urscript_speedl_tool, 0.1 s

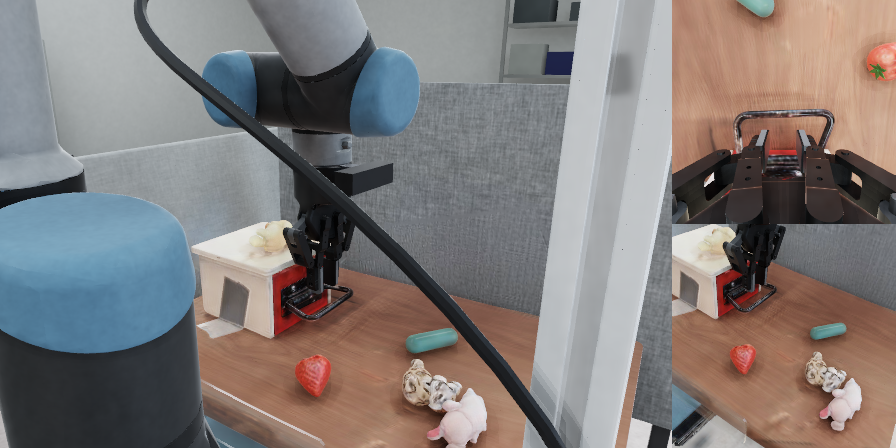R -17 272 643, 0 100 -1, -59 0 -81, 25. Camera 354, 0 30 96, 100 0 0

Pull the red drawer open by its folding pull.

speedl(in_tool([0.004, 0.000, 0.051, 0.00, 0.00, 0.00]), a=5)
rq_move(179)
